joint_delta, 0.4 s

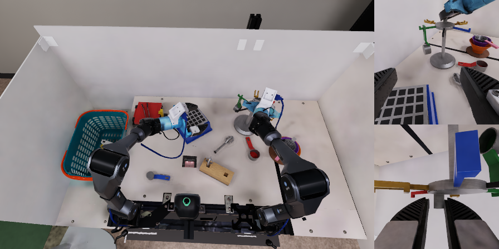R joints 14 92 -63 -72 33 90, 471 -297 348, 80 -33 -50, 39 92 0, 24. L joints -16 101 -57 78 -49 -53, 389 -4 333, 40 -87 -27, -91 -42 0, 95. Camera -89 29 1077, 50 3 -86, 4 -100 -1

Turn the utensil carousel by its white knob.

R509483503519508479511 L416353620558577409481
